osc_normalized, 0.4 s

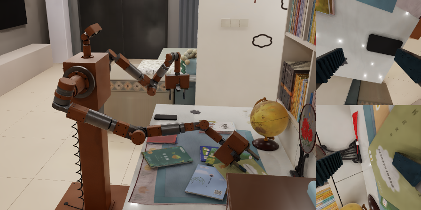R 864 -289 69, 81 -23 -54, -52 16 -84, 88. L 469 411 153, 1 0 -100, -97 -26 -1, 88. Base. Head 0 52. Camera 586 -1723 877, -11 93 -34, 99 12 0

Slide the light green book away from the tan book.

[-0.050, 0.050, 0.017, -0.005, -0.011, -0.001, -1.00, 0.000, 0.000, 0.000, 0.000, 0.000, 0.000, -0.99, 0.000, 0.000, -0.001, 0.000, 0.000]
